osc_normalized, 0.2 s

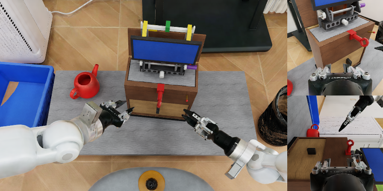R 402 -115 408, 61 79 -1, 0 1 100, 46. L 430 78 423, 60 -49 -63, -64 -77 -1, 34. Camera 84 27 1233, 43 0 -90, 0 -100 0

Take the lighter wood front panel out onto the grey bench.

[0.052, 0.082, -0.153, 0.002, -0.006, 0.020, 0.08, -0.034, 0.088, -0.138, -0.046, -0.054, -0.133, 0.30]
